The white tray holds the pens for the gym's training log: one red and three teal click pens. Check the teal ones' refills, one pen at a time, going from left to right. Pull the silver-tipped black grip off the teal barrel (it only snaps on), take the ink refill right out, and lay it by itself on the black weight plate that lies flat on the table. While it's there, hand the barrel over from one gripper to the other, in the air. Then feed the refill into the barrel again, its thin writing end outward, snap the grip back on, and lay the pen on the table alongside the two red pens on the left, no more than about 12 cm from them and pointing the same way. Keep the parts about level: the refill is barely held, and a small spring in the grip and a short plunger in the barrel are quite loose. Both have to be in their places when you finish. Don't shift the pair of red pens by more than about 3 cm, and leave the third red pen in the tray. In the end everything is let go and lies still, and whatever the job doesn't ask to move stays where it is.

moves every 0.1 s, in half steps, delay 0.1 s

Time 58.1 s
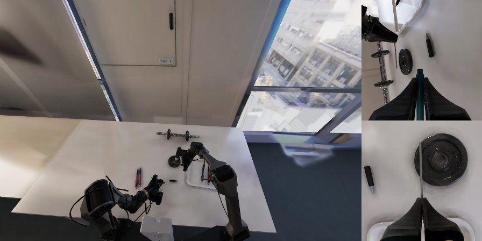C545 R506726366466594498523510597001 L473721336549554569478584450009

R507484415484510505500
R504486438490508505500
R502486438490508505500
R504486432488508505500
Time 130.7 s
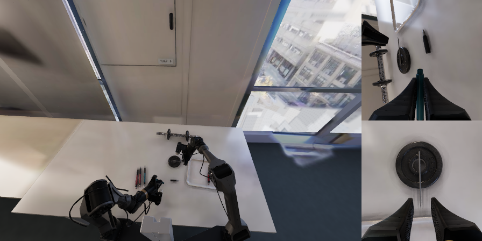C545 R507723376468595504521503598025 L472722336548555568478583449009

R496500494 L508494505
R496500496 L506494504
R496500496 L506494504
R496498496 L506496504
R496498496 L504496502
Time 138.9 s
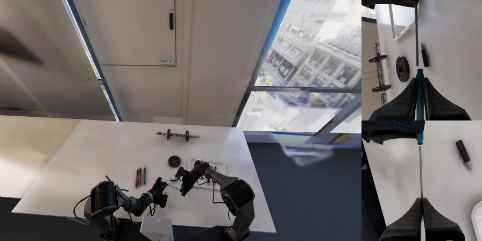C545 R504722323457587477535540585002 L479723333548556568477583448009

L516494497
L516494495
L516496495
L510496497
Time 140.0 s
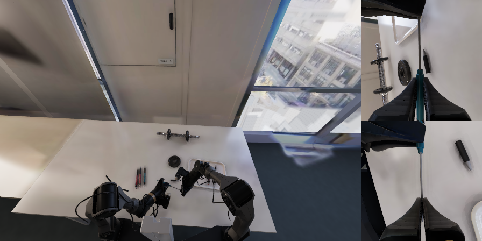C545 R504722323457587477536540585002 L482722332548554569478583449009

hold
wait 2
L518498493
L531498488
L533500486
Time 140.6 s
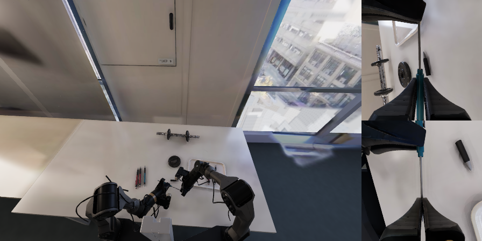C545 R504722323457587477535540585002 L484722331549554569478584450009

L529500488
L525500490
L524500493
L520500493
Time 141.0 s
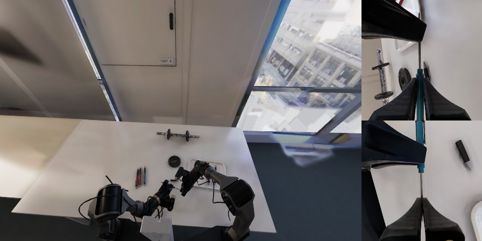C545 R504722323457587477535539585002 L489722329549554569479584450009

L518500493
L516500495
L514500495
L512500495
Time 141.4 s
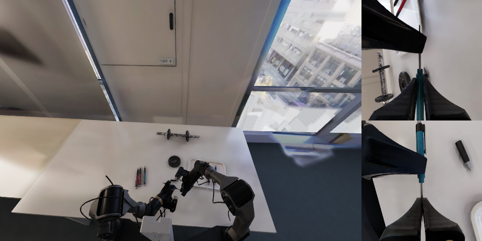C545 R504722323457587477535539585002 L492722328549554569479584450009

L508500498
hold
R500500498500500500521
R500500498500500500521
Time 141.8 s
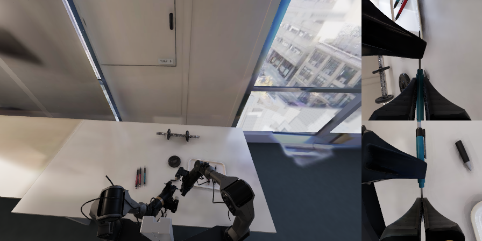C545 R504722323457587477535539585005 L493722328549554569478584450009

R500500498500500500513
R500500498
hold
hold
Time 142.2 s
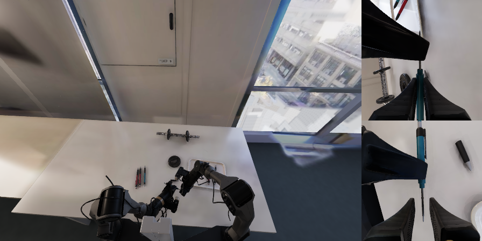C545 R504722323457587477535539585021 L494722328549554569478584450009

R502500500
R502500500
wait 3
R508488501
R514476505
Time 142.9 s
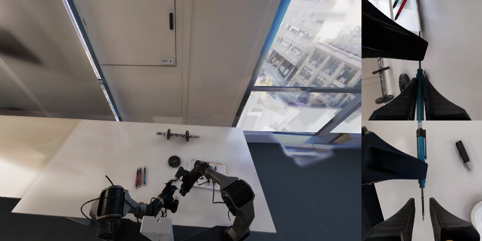C545 R504721323457587477535539585021 L493722328548554569478584450009

R502476526510492497505 L484502507
R487480547522482495505 L469502512
R466492566532474492500 L451502517
R454504571534470492500 L443498520
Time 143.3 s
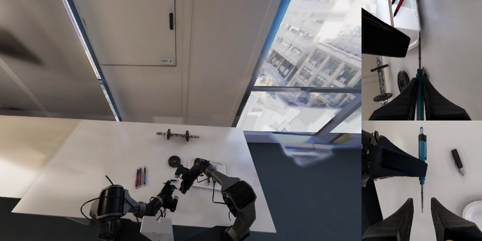C545 R503717327458589480530534589026 L490723329547555569478583449009

R465512552524478493500 L461494514
R463518554526478492500 L461490516
R461520557528478494500 L459488519
R463518554526480494500 L461488516
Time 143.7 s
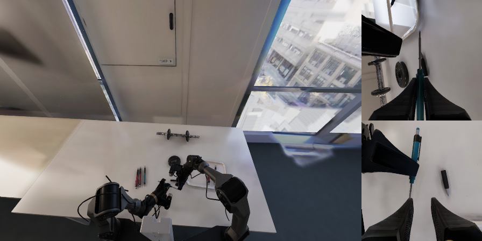C545 R497718334463592486519522596026 L483724332547556569478582448009

R467518550526480494500 L463488514
R473520546524482494500 L467488512
R474520540522484495500 L469488512
R478518535520486497500 L474490508
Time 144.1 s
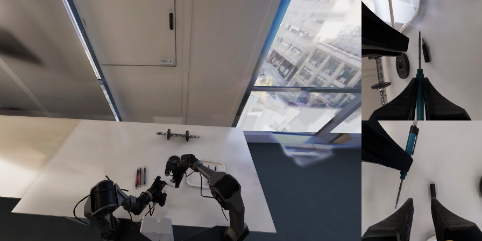C545 R492721340466594493509511599026 L476723335547556569478583448009

R486512527514490497500 L486490503
R491512521510494499500 L488492503
R495514516508496499500 L488492503
R495516516506498500500 L484492505
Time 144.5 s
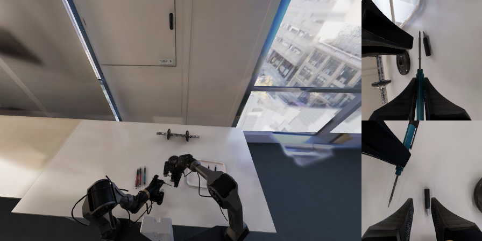C545 R490723342467594496504506600026 L473723336547556569478583448009

R497520512 L484490503
R497522510 L484490503
R497520508 L488492501
R498516506 L494494498
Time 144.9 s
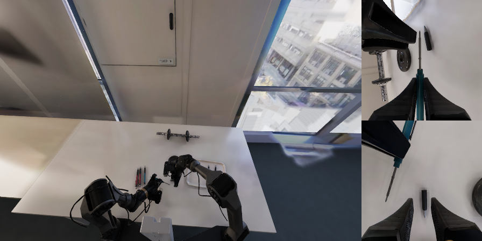C545 R490725343467594497504504600026 L470722338547555569478583448009

R498512504 L498494496
R498510504 L500494496
R498510504 L500494496
R496510506 L498494496
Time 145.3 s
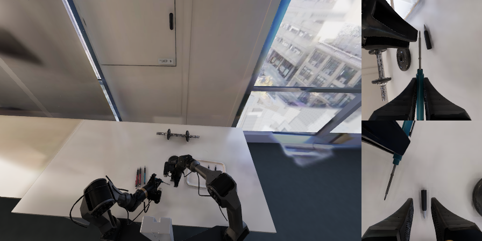C545 R490725343467594498504504600026 L470722338547555568478583448009

R498508504 L500494498
R498506502 L500496500
hold
hold
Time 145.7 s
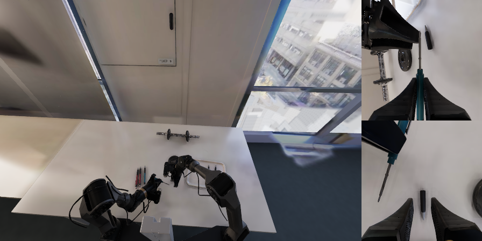C545 R489726344467595498504503600026 L470721338548554569478583449009

hold
hold
R504516502
R508532503500502498500
R510544501
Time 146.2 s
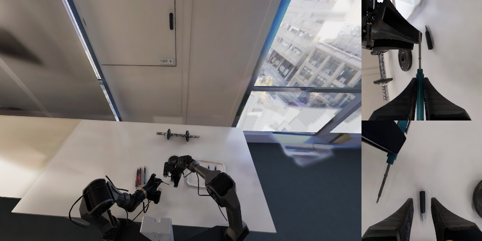C545 R489728344467595498503503600026 L470721338548554569479583449009

R508546501
R506536502
R504524504
R504516504
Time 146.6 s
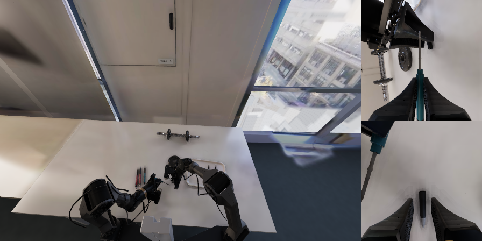C545 R490734344468595498504503600026 L470721338548554569479583449009

R502510502
R504506502500500500486
R504504502500502500486
R504504500500502500493
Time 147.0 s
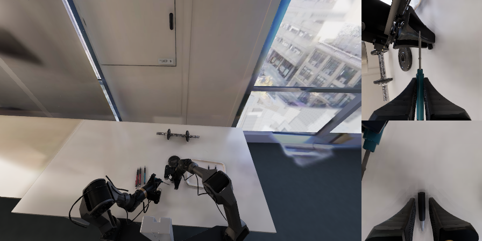C545 R490736344468595499504503600013 L470721338548554569479583449009

R504502500
R506502500
R506502498
R506502498500500500488
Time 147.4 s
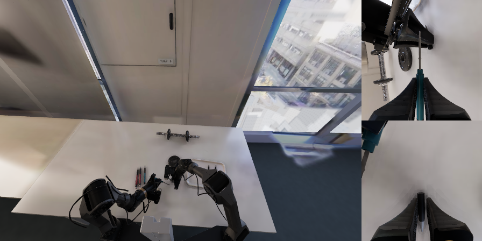C545 R490736344468595499504503600013 L470721338548554569479583449009

R504502500500500500488
R504502498498500498492
R504502498498500498492
R504502498498500498492
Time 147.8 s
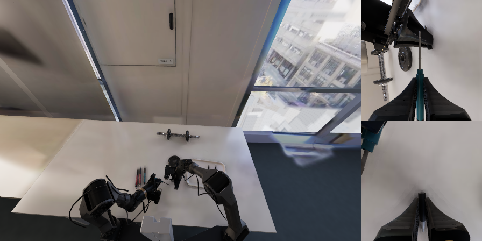C545 R490736344467594499505502600009 L470721338548554569479583449009

R502494500
R502486500
R502470500
R500454500
R511444489492508502492
R521436479486518507492
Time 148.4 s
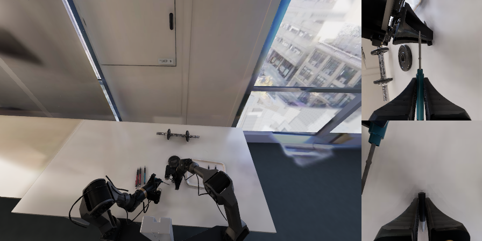C545 R492734342469595496505505600009 L470721338548554569479583449009

R534442464478526507492
R541450447472530508492
R538456437469530510492
R530460440471528510492
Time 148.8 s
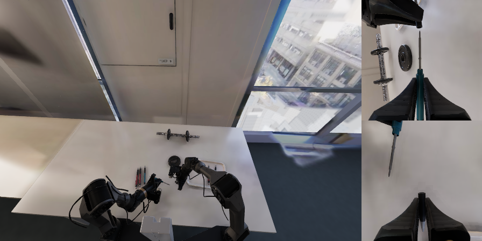C545 R500726335466593488521520596009 L470721338548554569479583449009

R517466455479520509492
R504470462481518511492 L508500496
R496472466481518511492 L514500493
R492472468483518511492 L518500493
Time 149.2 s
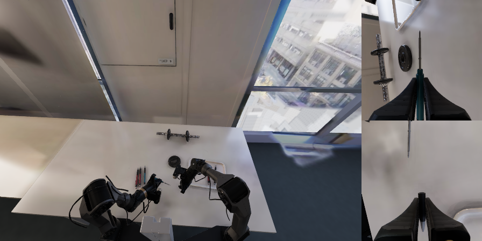C545 R503723327461590480531533589009 L471721337549554568478583449009

R491476479489512509492 L514500499
R491480489494506506492 L516500499
R492482497 L518502497
R492484501 L518502497
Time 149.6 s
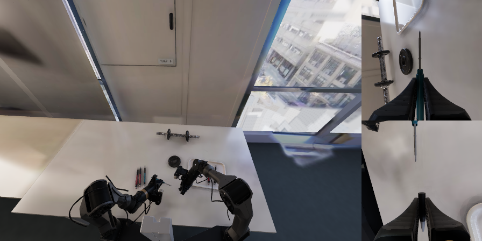C545 R503722325459588477535539585009 L473721336550554568479584450009

R492484502 L514504497
R490484503 L514506497
R490484503 L516508495
R492488502 L516508497
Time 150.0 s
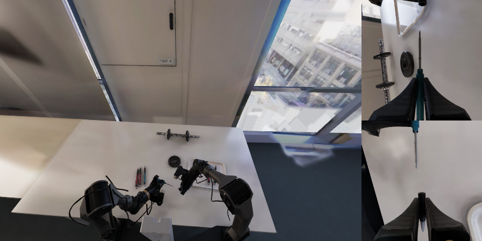C545 R503721324458588477535539585009 L475720335550553569479584450009

R492490502 L510508497
R494494504 L506508500
R496496504 L504508500
R498498502 L502508502
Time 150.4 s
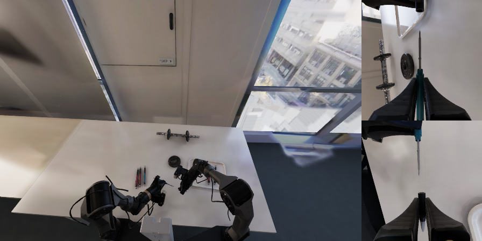C545 R503720325457587477535539585009 L477720335550553569479584450009

L502508500
L502508502
L502506500
L502504500
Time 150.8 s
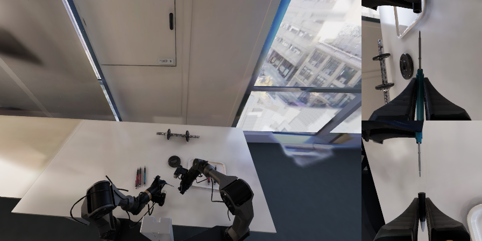C545 R502720325457587477535539585009 L477721335549554569479584450009

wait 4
R498502498
R498504498
R498504496 L506500498
R500506496 L510500495
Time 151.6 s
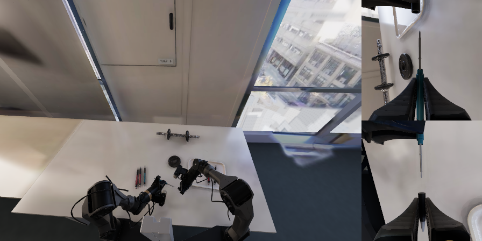C545 R502720325457587477534539585009 L477721335549554569478584450009

R500508496 L512500495
R500508498 L512500495
R502508498 L514500495
R502508498 L512500495
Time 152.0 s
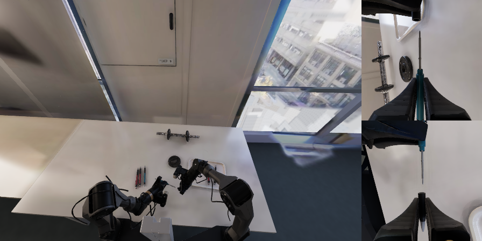C545 R502720324457587477534539585009 L479721334549554569478584450009

R502508498 L508500498
R502508500
R504508498
R502506498
